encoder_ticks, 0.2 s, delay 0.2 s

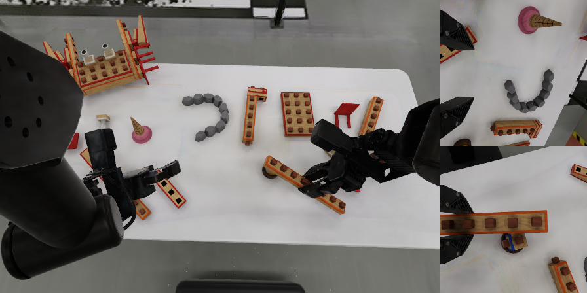R joints -82 -52 98 -109 -67 54 21, 388 -135 81, -2 38 -93, 91 -37 -17, 32. L joints 54 172 -9 -136 -169 -45 -36, 419 232 107, 55 -30 -78, 7 -91 41, 71. Camera 213 86 740, 39 1 -92, 2 -100 0
1112,1453,3167,812,1286,2662,2285,32,2668,4002,1946,498,129,1536,1643,71

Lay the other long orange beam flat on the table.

1087,1428,3229,755,1391,2675,2321,0,2659,4009,1864,550,93,1594,1633,77
